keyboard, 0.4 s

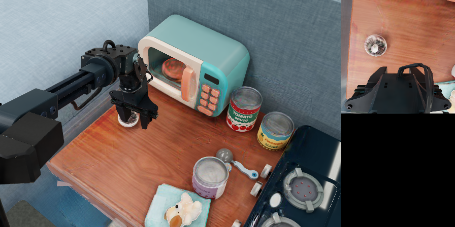R -68 518 391, 3 100 -1, 90 -3 -42, 36. Camera 600, 0 79 61, 100 0 0

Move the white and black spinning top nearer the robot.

> a18 f33 w35 q8 j1 x1
